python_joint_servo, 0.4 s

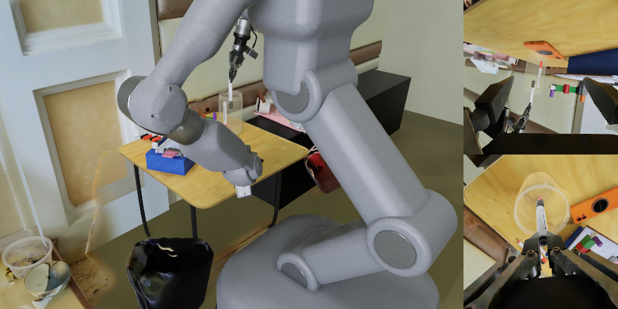R joints 49 52 -125 86 -99 19 25, 517 -239 235, 12 23 -97, -90 44 0, 12. L joints 62 -41 56 -95 152 26 29, 212 47 95, 69 -59 -42, 60 79 -13, 88. Camera -568 827 713, 62 -62 -48, -70 -71 0
right.servo_j([0.861, 0.909, -2.175, 1.493, -1.727, 0.332, 0.441])
right.gripper.move(0.012)
left.servo_j([1.076, -0.712, 0.972, -1.656, 2.660, 0.460, 0.504])
left.gripper.move(0.088)

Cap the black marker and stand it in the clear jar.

right.servo_j([0.693, 0.944, -2.139, 1.392, -1.734, 0.273, 0.399])
right.gripper.move(0.000)
